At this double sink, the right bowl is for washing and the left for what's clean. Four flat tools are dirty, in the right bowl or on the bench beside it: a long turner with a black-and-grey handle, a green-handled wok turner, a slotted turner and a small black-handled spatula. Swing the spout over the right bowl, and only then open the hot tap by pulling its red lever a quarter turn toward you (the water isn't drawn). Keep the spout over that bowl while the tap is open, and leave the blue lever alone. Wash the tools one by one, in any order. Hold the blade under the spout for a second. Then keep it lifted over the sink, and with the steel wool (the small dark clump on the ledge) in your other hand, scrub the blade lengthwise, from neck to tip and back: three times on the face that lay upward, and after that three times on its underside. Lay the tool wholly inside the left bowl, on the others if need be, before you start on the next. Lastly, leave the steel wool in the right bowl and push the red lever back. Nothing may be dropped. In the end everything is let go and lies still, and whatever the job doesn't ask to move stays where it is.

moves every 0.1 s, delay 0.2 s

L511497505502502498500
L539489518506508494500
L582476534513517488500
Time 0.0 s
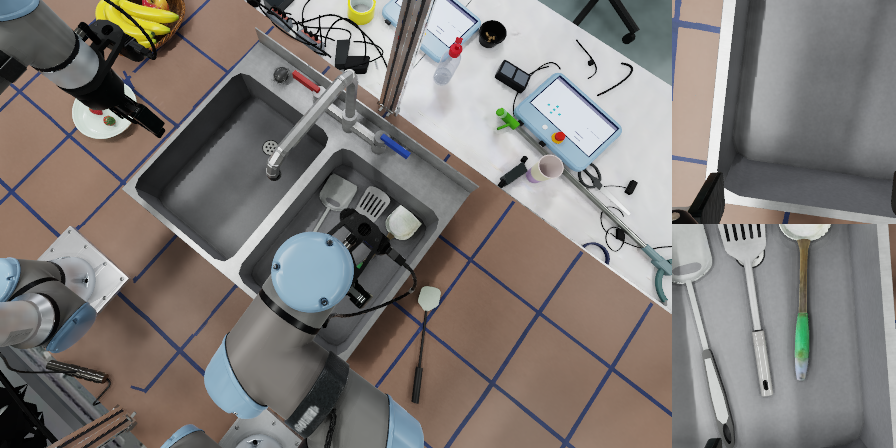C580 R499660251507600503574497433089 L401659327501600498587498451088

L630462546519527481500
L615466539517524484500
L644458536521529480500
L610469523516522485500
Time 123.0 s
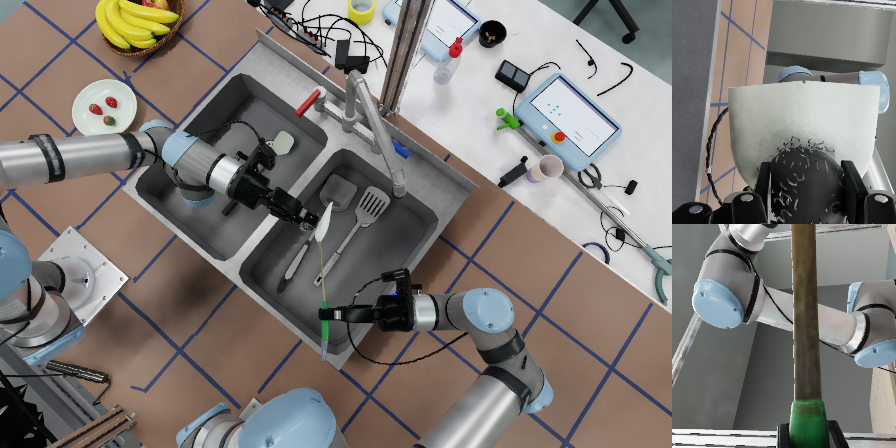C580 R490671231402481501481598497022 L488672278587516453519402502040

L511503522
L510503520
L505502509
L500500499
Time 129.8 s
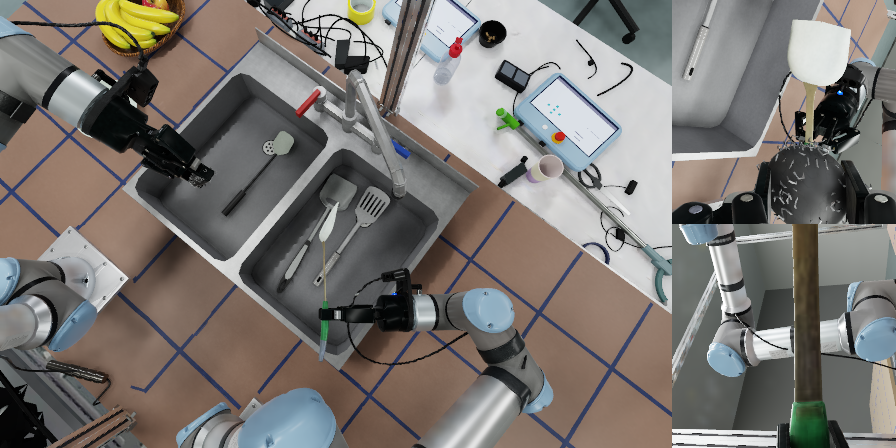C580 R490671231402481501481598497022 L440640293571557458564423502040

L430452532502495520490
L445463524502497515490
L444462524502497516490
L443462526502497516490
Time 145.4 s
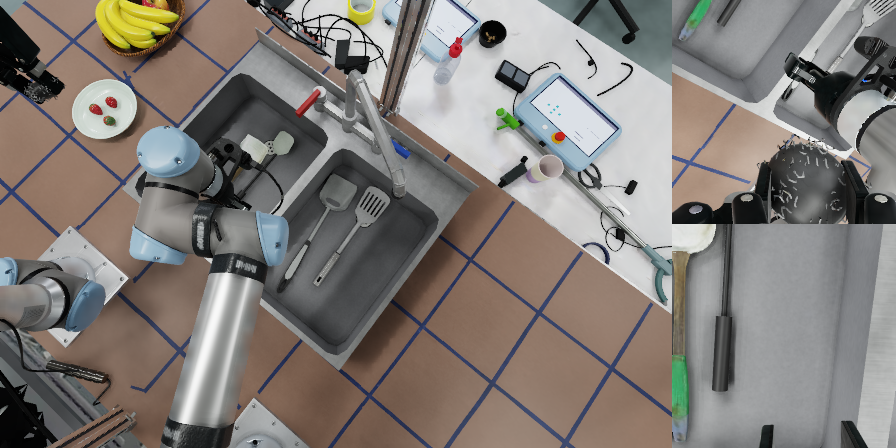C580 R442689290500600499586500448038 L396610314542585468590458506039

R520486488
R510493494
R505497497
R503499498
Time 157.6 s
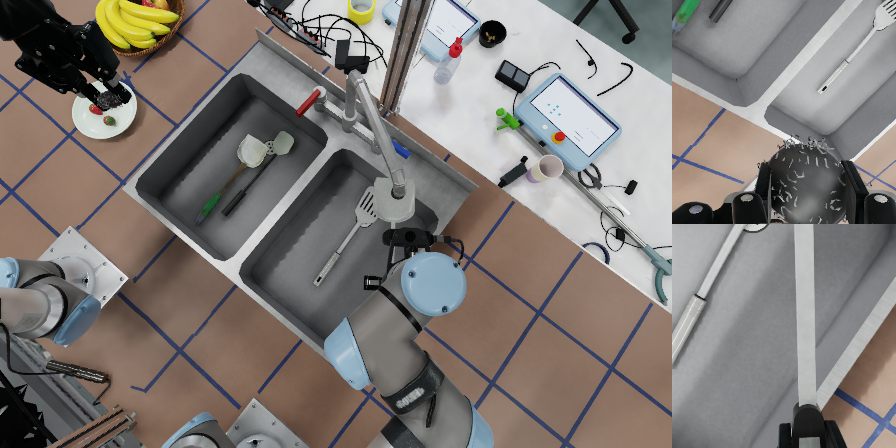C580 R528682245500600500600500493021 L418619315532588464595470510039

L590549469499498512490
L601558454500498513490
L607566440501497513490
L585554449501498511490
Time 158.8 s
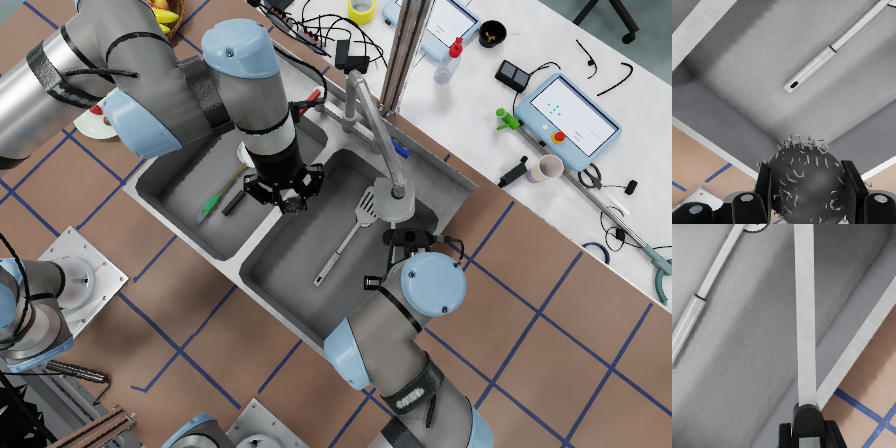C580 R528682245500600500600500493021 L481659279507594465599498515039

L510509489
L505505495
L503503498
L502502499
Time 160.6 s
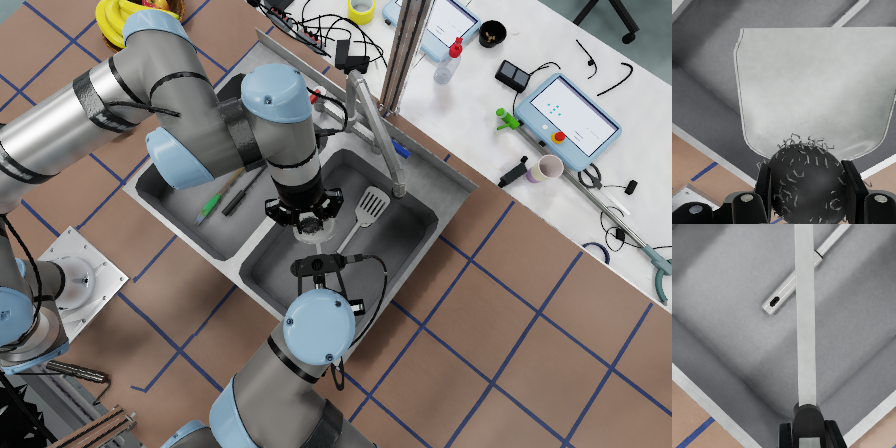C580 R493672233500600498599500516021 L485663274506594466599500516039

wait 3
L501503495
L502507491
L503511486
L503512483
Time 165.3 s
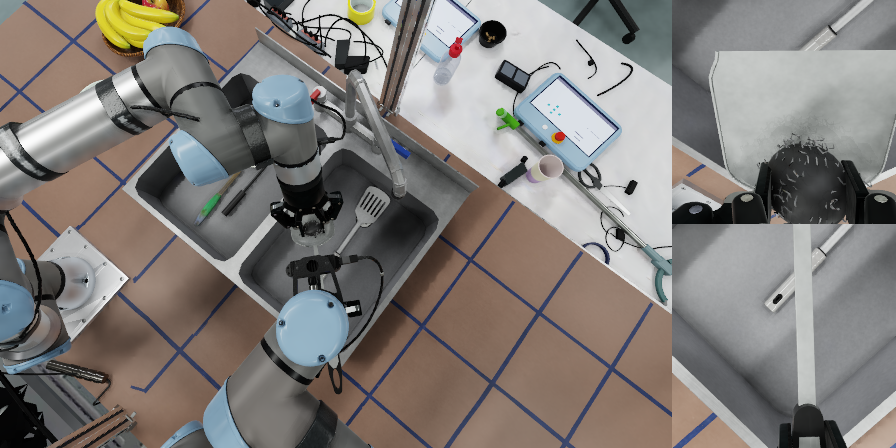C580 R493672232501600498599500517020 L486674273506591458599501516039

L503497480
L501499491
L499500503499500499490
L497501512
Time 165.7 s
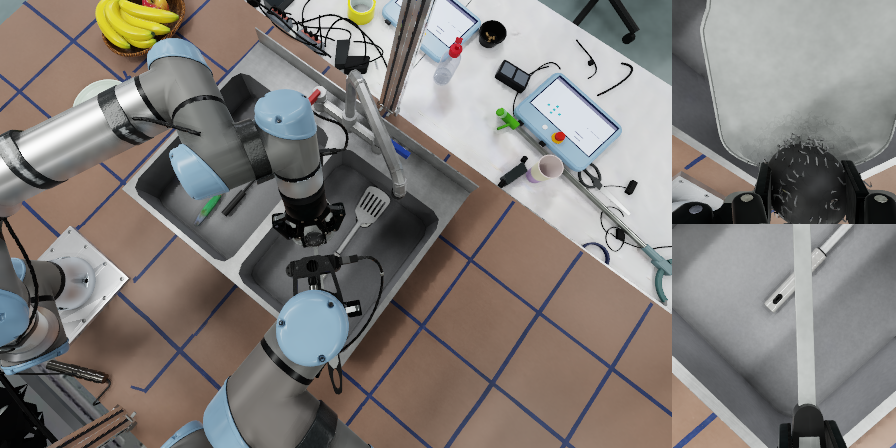C580 R493672232501600498599500517020 L487673268506591458599501516039

L496501518
L497501518
L496501519
L496502520
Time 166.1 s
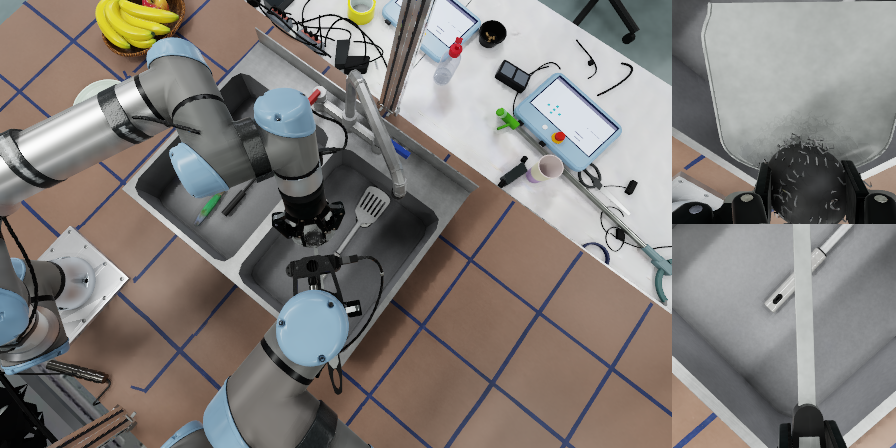C580 R493672232501600498599500517020 L486674269507590458599500516039

L496502522
L496502524499500500490
L496502525
L496502525
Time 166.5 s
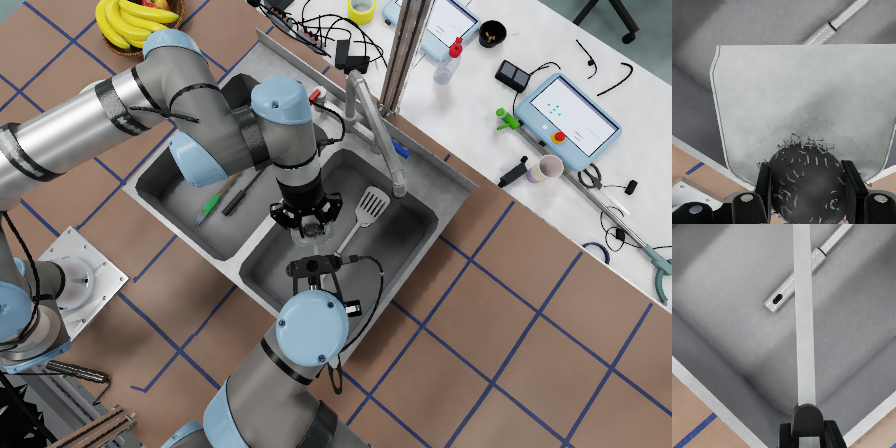C580 R493672232501600498599500517020 L485674275507590457599500516039

L496502525
L496502523
L496502524
L496502524
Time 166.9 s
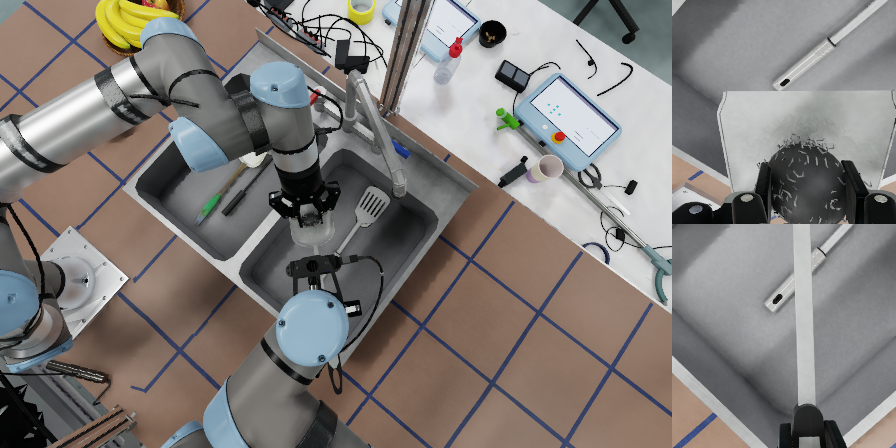C580 R493672232501600498599500517020 L484675280507590457599500516039

L496502525499500500490
L496503525
L497502521
L499501509
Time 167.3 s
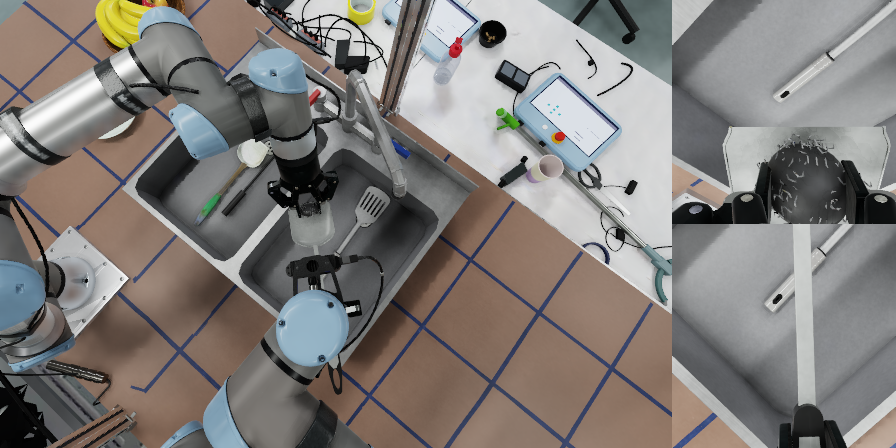C580 R493672232501600498599500517020 L484675285507590456599500516039

L501500497
L502499488499500499490
L503498481
L503498482
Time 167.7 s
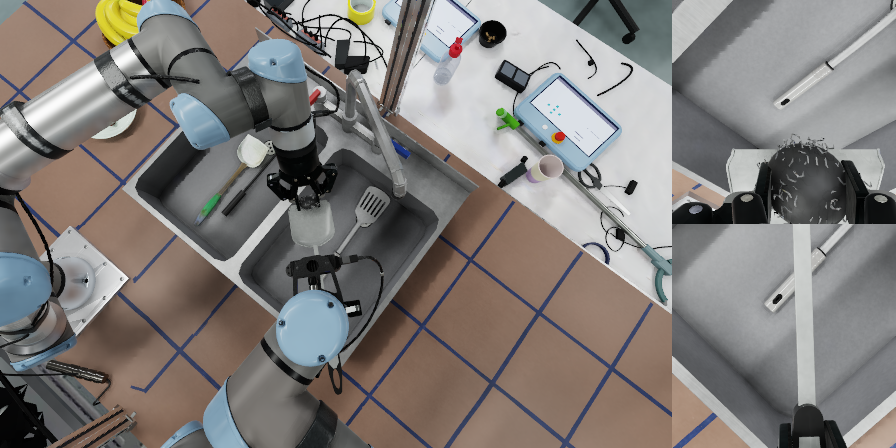C580 R493672232501600498599500517020 L483676288507590456599501516039

L503496480
L503496480
L504497478
L504497476
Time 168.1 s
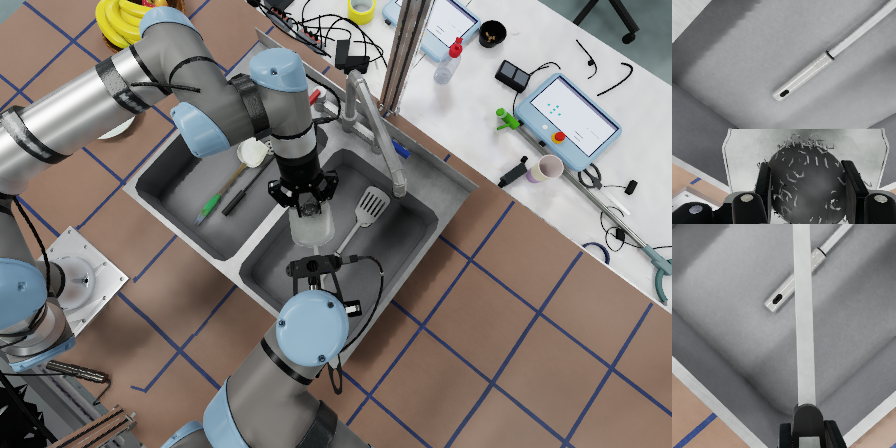C580 R493672232501600498599500517020 L484676284507589455599500517039

L504497475499500500490
L504497474
L504497474
L504497476
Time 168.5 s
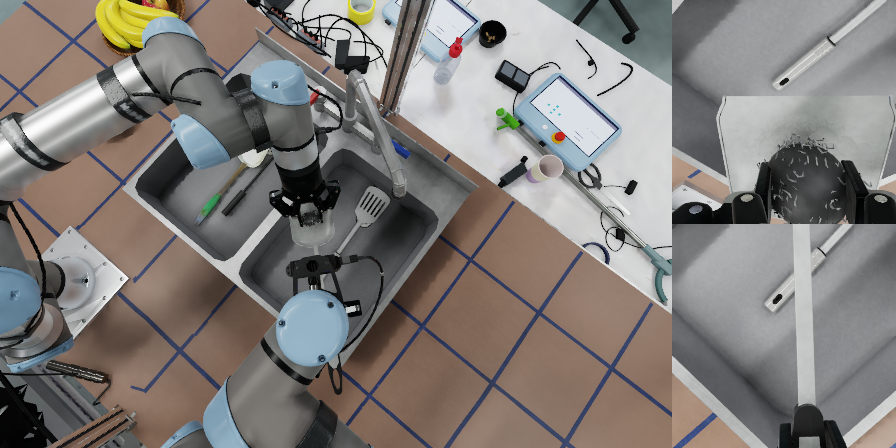C580 R493672232501600498599500517020 L485676279507589455599500517039

L504496476
L504496476
L504496476
L504496475
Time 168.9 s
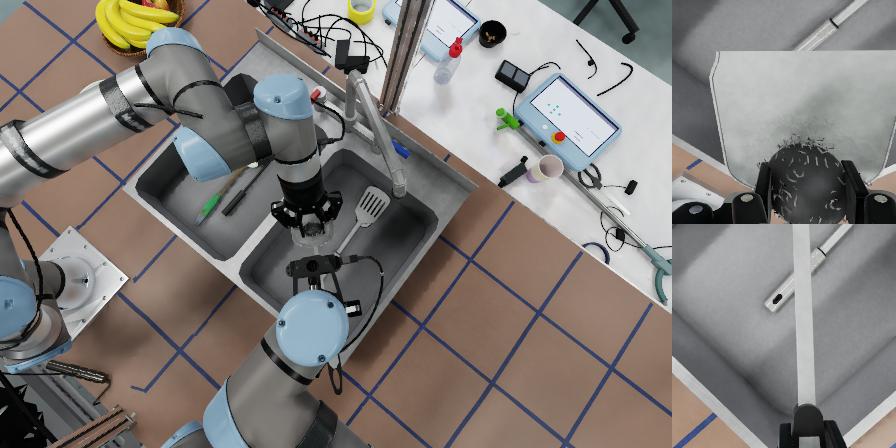C580 R493672232501600498599500517020 L486675272507589454599501517039

L503497480
L501498491499500499490
L499500502
L498501512
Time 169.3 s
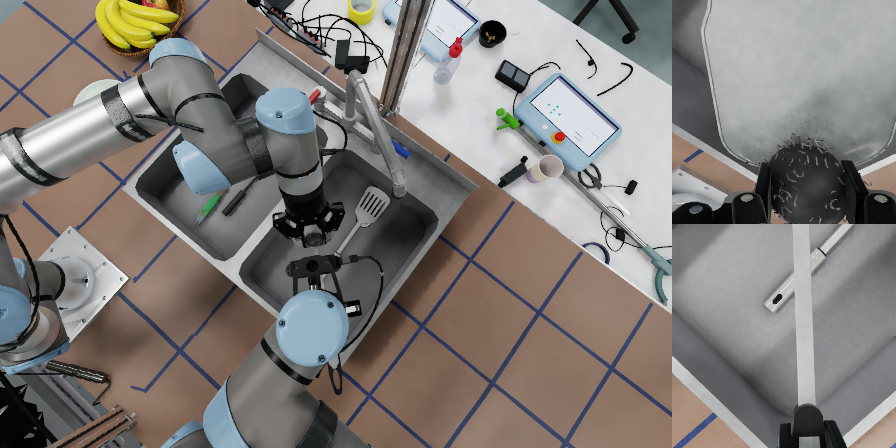C580 R493672232501600498599500517020 L487675268507589454599501517039

L497502518
L497502518
L496503519
L496503520
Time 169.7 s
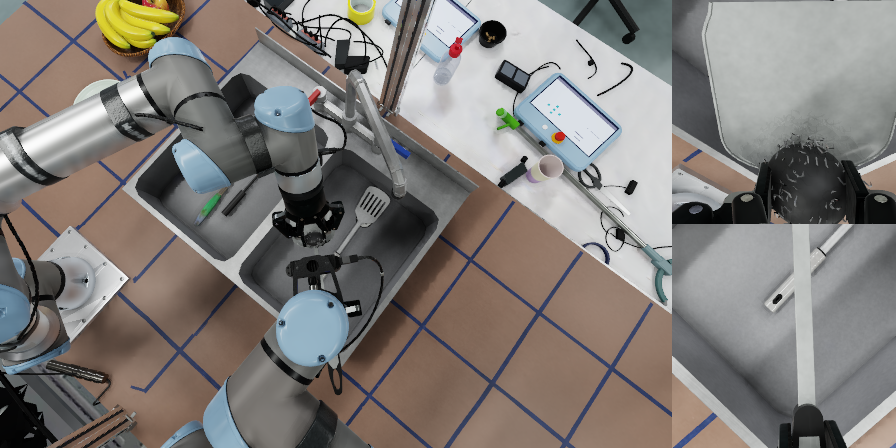C580 R493672232501600498599500517020 L486675269508588454599500517039

L496503522499500500490
L496503524
L496503525
L496503525
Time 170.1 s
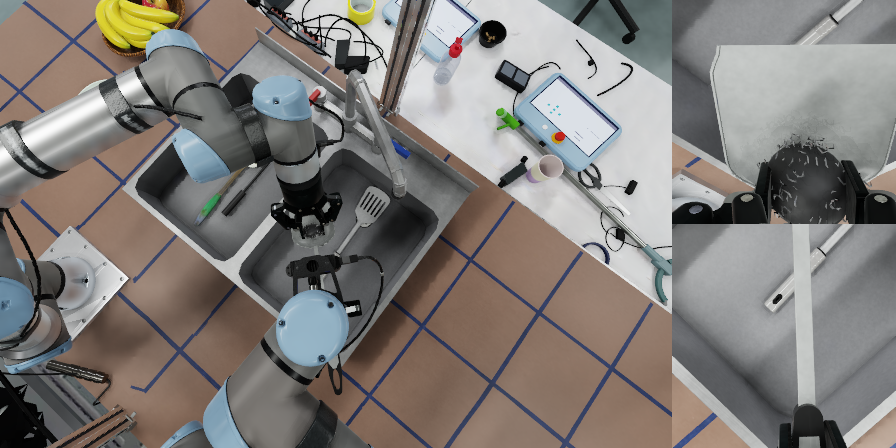C580 R493672232501600498599500517020 L485676274508588453599500517039

L496503525
L496503524
L496503524
L496503524499500500490
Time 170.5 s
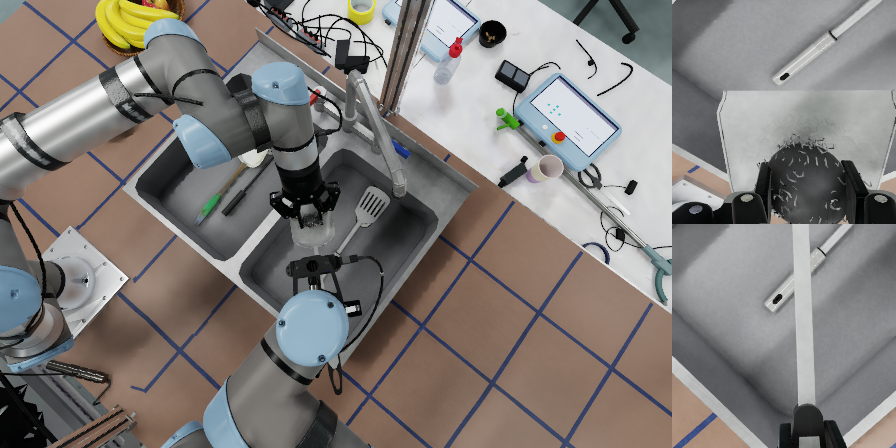C580 R493672232501600498599500517020 L484677280508588453599500517039

L496504524
L496504525
L497503520
L499501509
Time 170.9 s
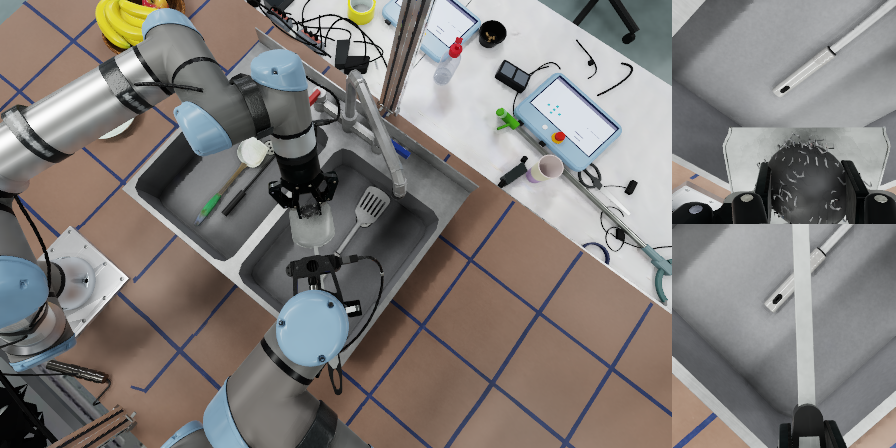C580 R493672232501600498599500517020 L483678286507588452599501517039

L500500498
L502498488499500499490
L503497482
L503497482
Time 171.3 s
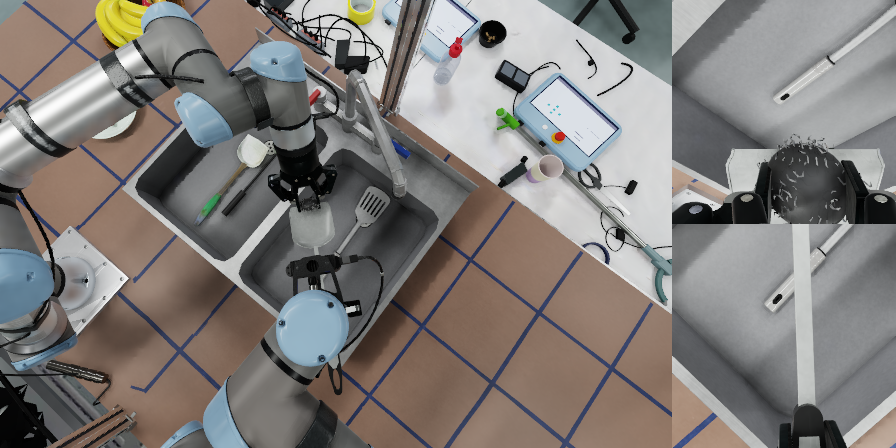C580 R493672232501600498599500517020 L483678288507587452599501517039

L503495480
L503496480
L504496478
L504496476
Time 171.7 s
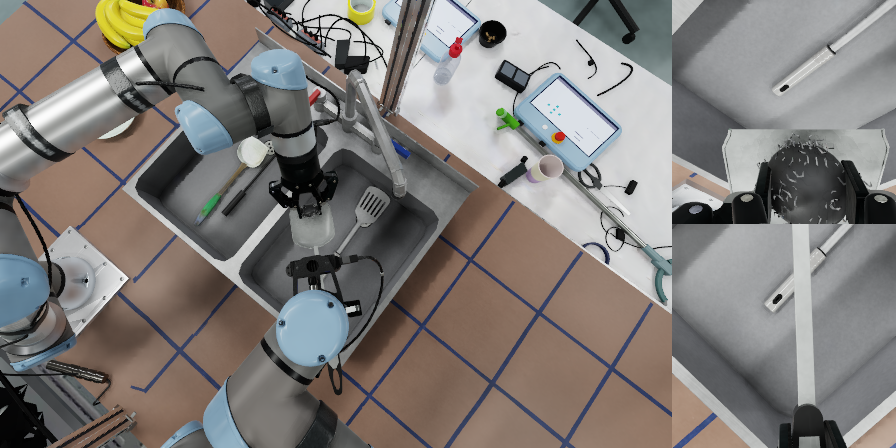C580 R493672232501600498599500517020 L484678284508587451599500517039

L504496475
L504496475499501500490
L504495474
L504496476
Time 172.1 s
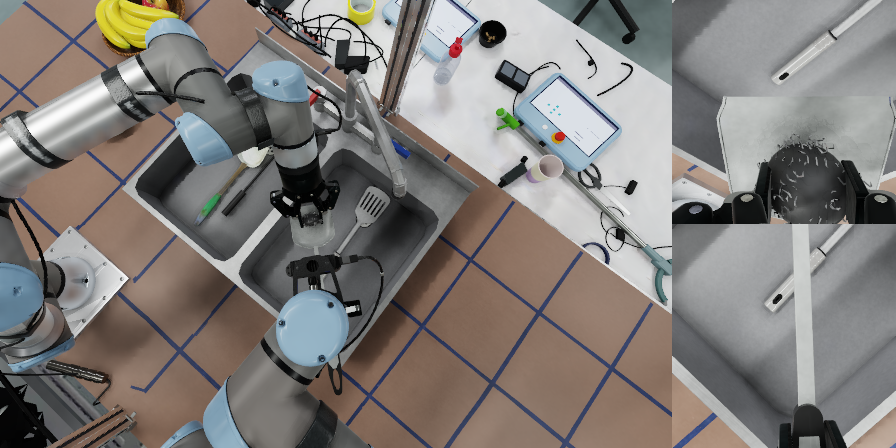C580 R493672232501600498599500517020 L485678279508587451599500517039

L504495476
L504495476
L504495476
L504495475
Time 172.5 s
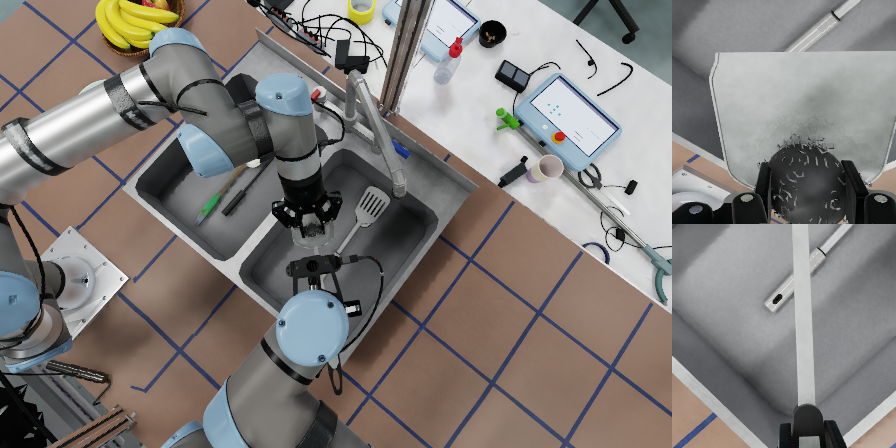C580 R493672232501600498599500517020 L486677273507587451599501516039

L503496480
L502492486
L501487493
R500500500500501505490 L498482497500499496490
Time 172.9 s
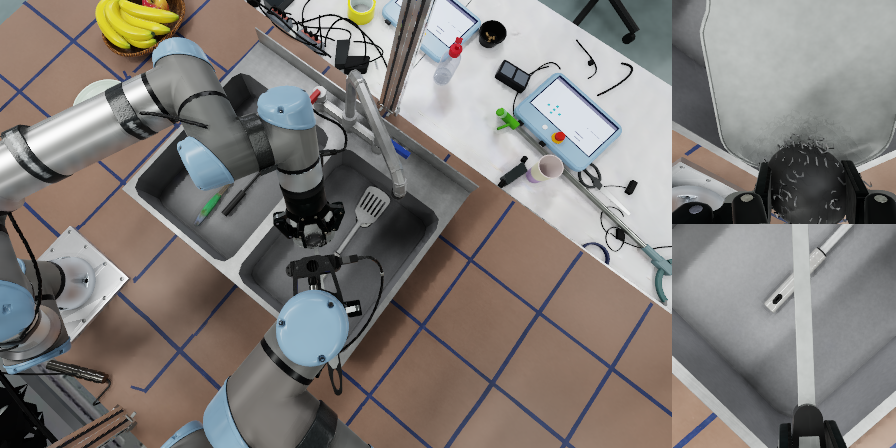C580 R493672232501600498599500517020 L487676268507587450599501516039

R500500500499501510490 L496477500501498492490
R500500500499501515490 L495475501502496489490
R500499500499501515490 L494478502503496488490
R500499500499502518490 L492479502504496486490
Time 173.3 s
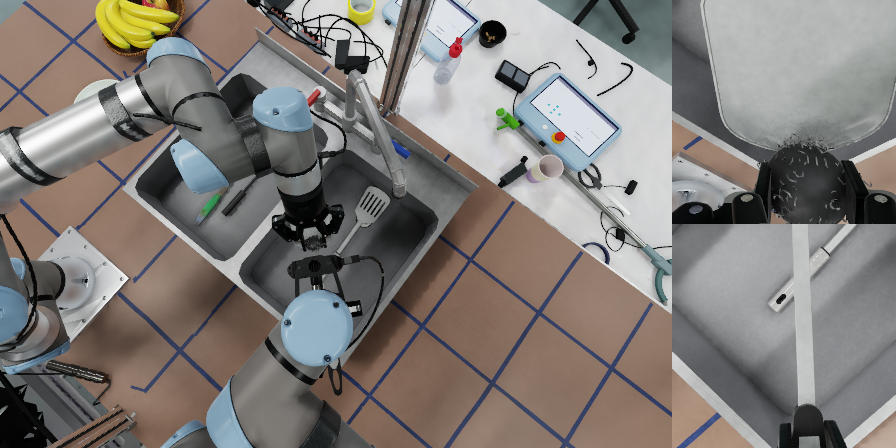C580 R493672232496600497599504516020 L486673266511586451599497517039

R500499500498502521490 L490479501505496484490
R501499501498502521490 L490481501505496484490
R501499501498502523490 L488481500505495482490
R501499501498503525490 L486481499506495481490
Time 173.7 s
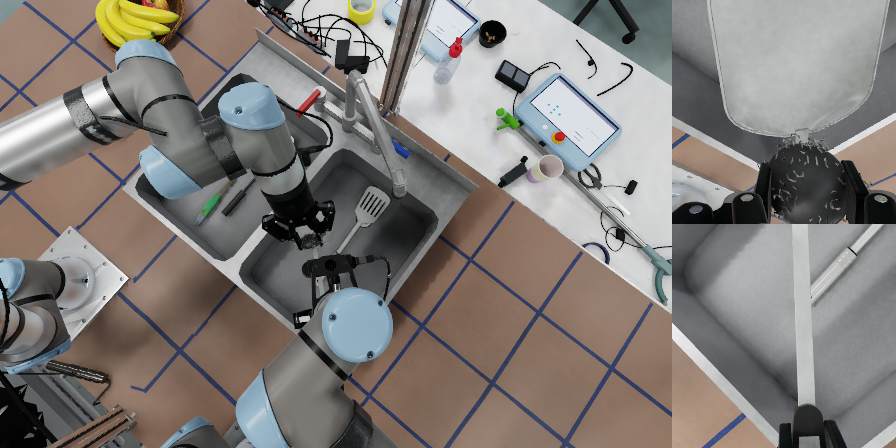C580 R493672232480598496597520515020 L485668266522586454597485520039

R501499501498502522490 L488484499505496483490
R501499501498503525490 L486485498506496482490
R500499501498503527490 L484487498506496480490
R500499500498502522490 L487490498505497484490
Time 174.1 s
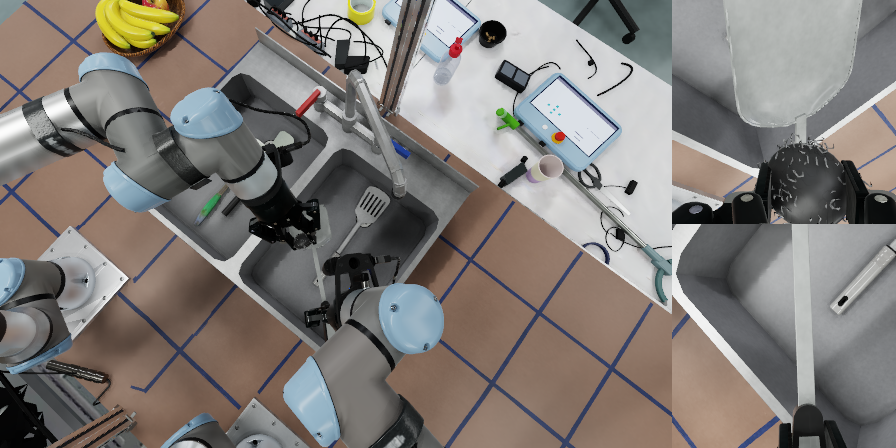C580 R493672232464593495592536513020 L482665266535584458593472522039

R500499500498503524490 L485491498506497482490
R501499500498503526490 L484492498507497480490
R501499501498503529490 L483494498508497478490
R501499501497503532490 L483496497508497476490
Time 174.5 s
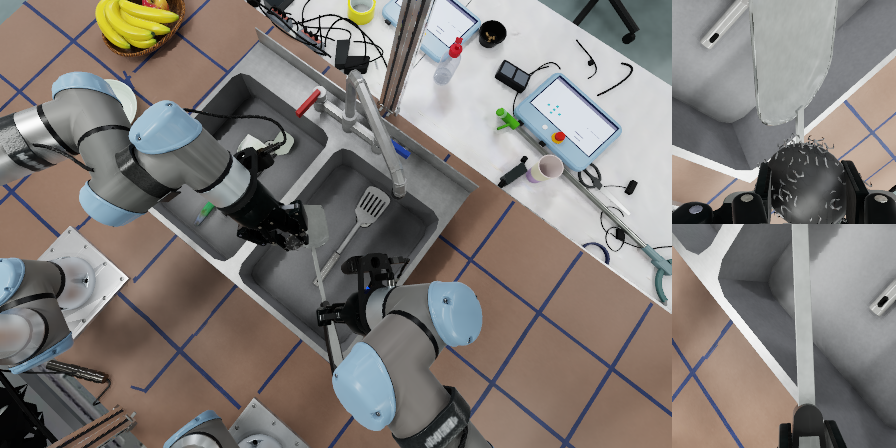C580 R492672232446584494583554510020 L479662266548580463588458523039

R501499501497503534490 L484499497509497474490
R500499501497504534490 L485501497509498474490
R500499501497504535490 L487504498509498473490
R500499501497504535490 L489506499509499474490
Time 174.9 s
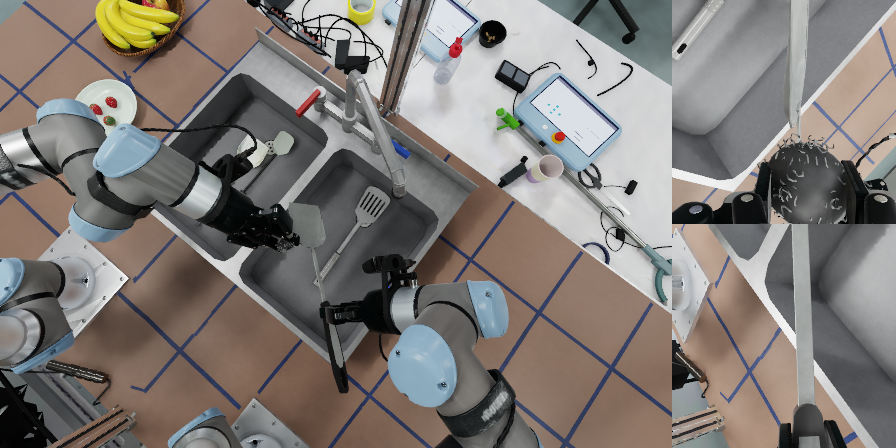C580 R492672232426567494567574507020 L475662265563571470577440522039

R501499501497504535490 L492508500509500473490
R501499501497504535490 L494510501509500473490
R501499501497503533490 L498510502509501475490
R501499501497503531490 L500512503508501477490
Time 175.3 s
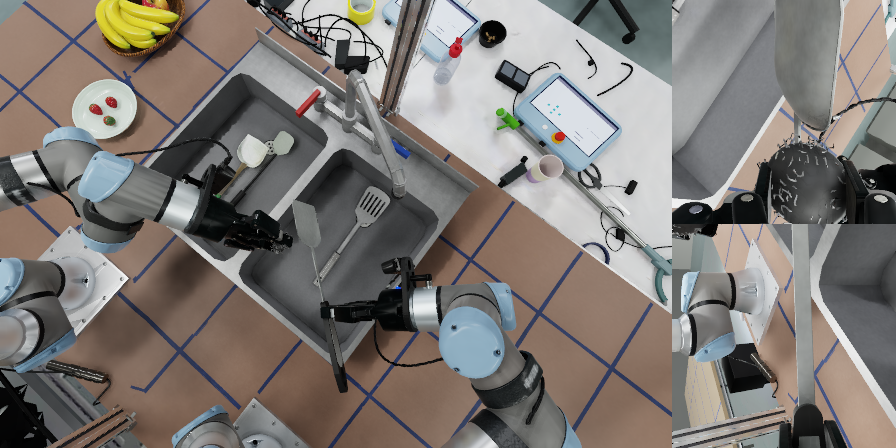C580 R492672232410543495543590503020 L473664265578557475562423517039

R501499501498503527490 L502511503507501480490
R501499501498503523490 L503509504506501483490
R501499501498502520490 L504508504505501485490
R501500501498502517490 L505507504504501487490
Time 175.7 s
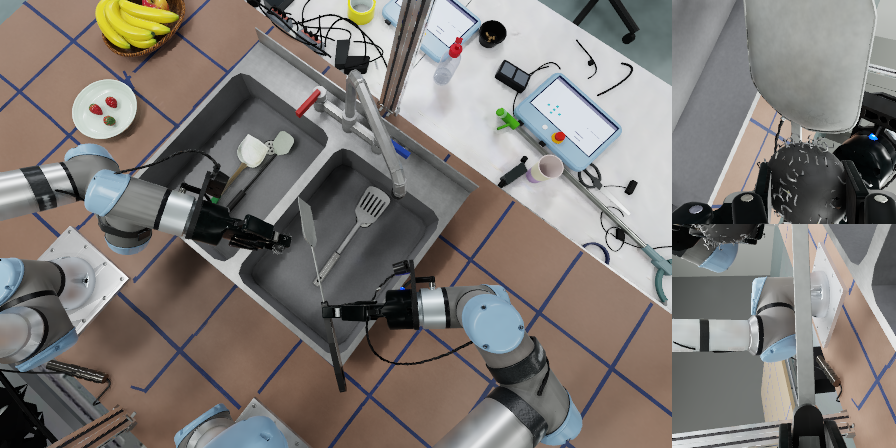C580 R492672232402518497518598500020 L473666266588542478546412511039

R500500500498502515490 L505506504503501488490
R500500500499502514490 L505506504503501489490
R500500500499501510490 L504504503502501492490
R500500500499501509490 L504503503502501494490
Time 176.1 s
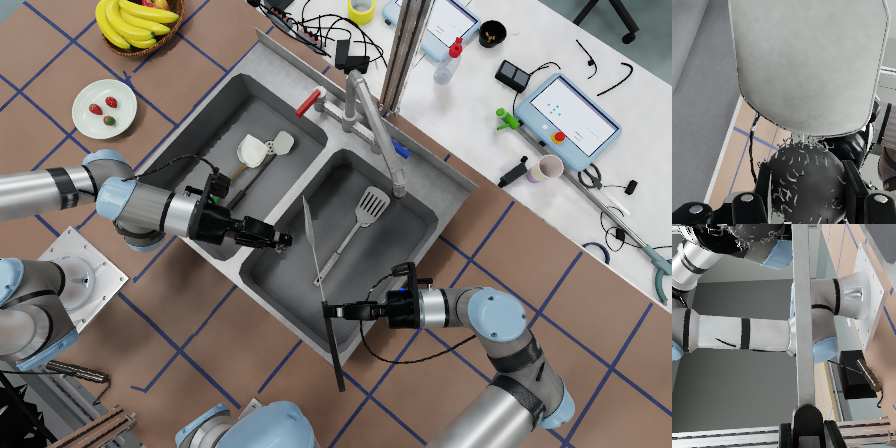C580 R492671232400503498503600499020 L475668267592533478535407508039

R500500500499501507490 L504503502501501495490
R500500500499501507490 L504502502501501495490
R500500500499501506490 L504501503501500495490
R500500500500501506490 L504501503501500495490
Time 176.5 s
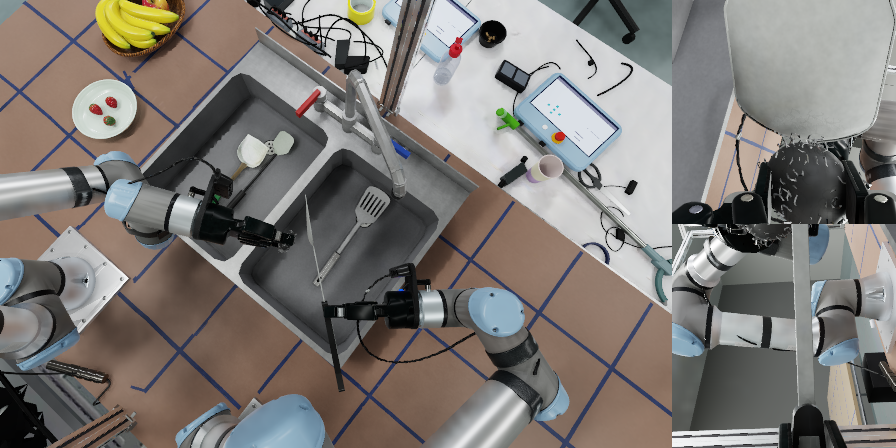C580 R492671232400495499495600498020 L476669267594528478530405506039

R501500500500500505490 L504501503501500496490
R501501501500500505490 L504501503501500496490
R501501501500500505490 L504500502501500497490
R500500500499500505490 L504500502501501497490
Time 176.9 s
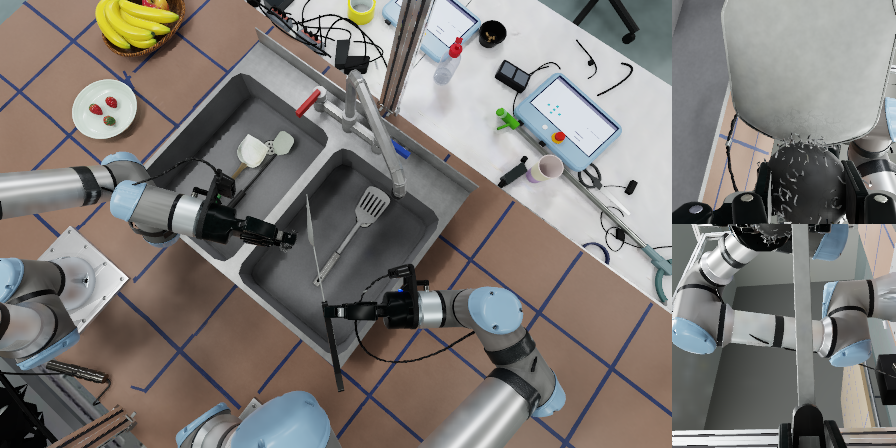C580 R492671232400491500491600498020 L477670268594524478526404505039

R500500500499500505490 L504500502501501497490
R500500500499500505490 L504500502501501496490
R500500500500501504490 L504501503501500496490
R500500500500501504490 L504501503501500496490
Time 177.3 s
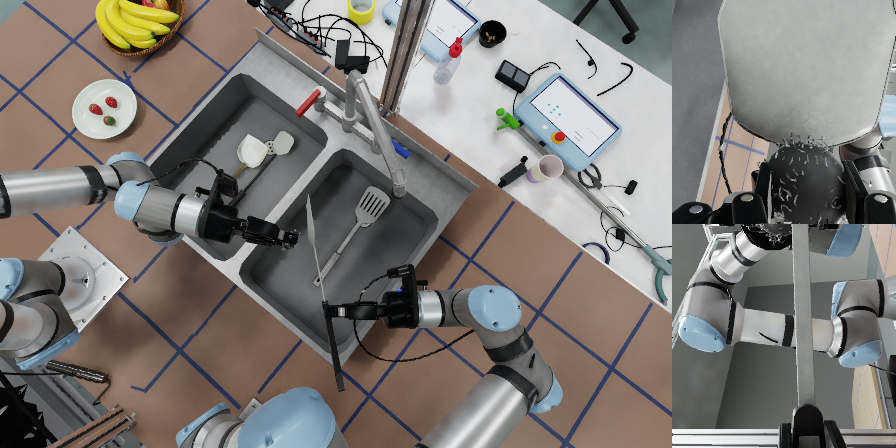C580 R492671232401486500486599497020 L478670268595522478523403505039

R500500500500501504490 L504501503501500496490
R500500500499501504490 L503500502501500497490
R500501500499500503490 L502500502
L501499501
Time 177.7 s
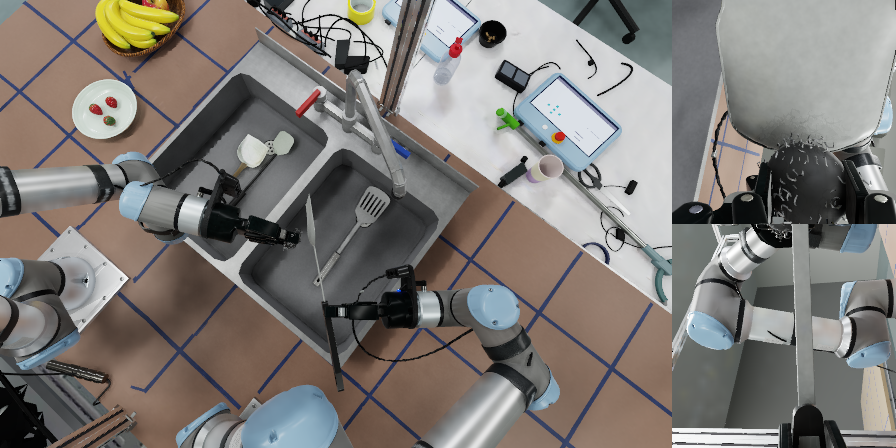C580 R492671232401484500484599498020 L478670268596519478521402504039

hold
hold
hold
hold
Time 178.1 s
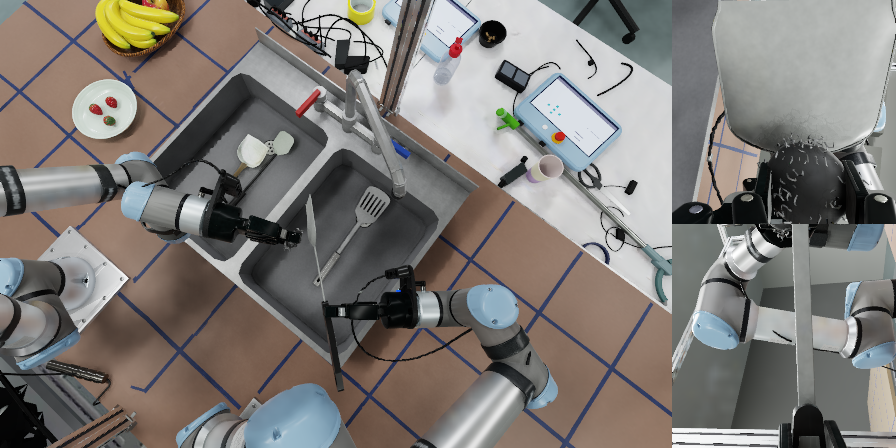C580 R492671232402482500482598497020 L479670269596518478519402503039

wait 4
L504502496
L508504492
L512506488
L515507484
L513506486
L513505491499503499490
L514504495499506499490
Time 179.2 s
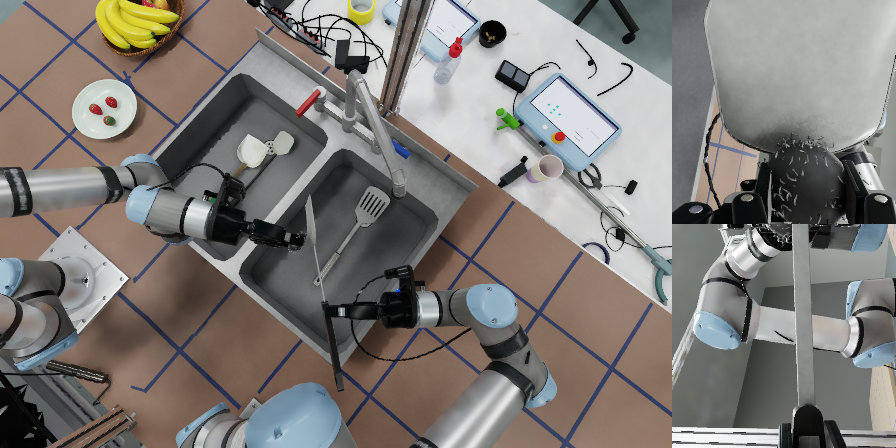C580 R492671232402481500481598497020 L481671267596518478519402503039

L510503504499506499490
L506502510499505500490
L501502517499503500490
L500502521
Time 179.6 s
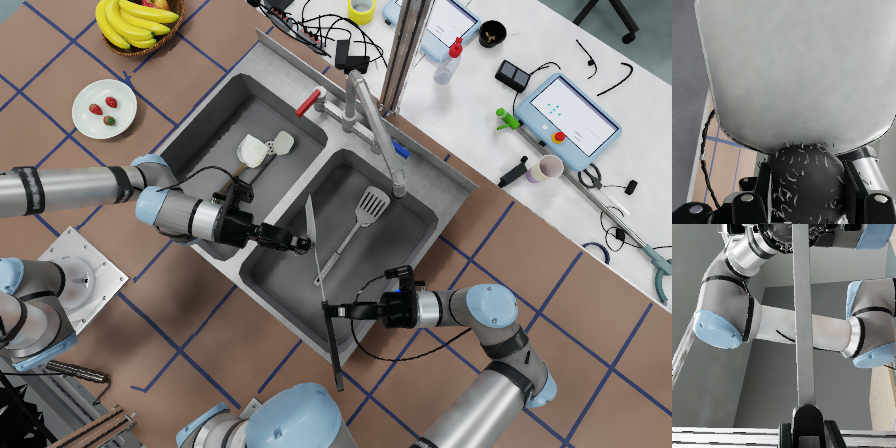C580 R492671232402481500481598497020 L484672265595517474518402503039

L500502523
L500502524
L501502524
L501502525500501500490
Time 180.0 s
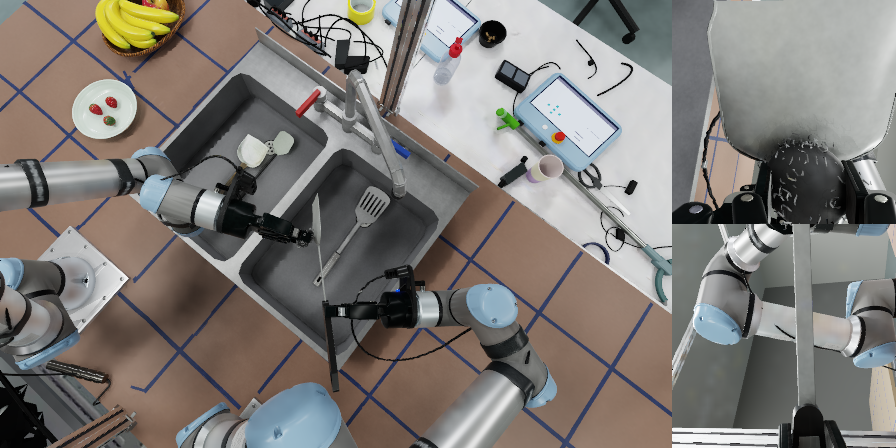C580 R492671233402481500481598497020 L484672270595517472518402504039

L501502525
L501502522
L501502522
L502502522
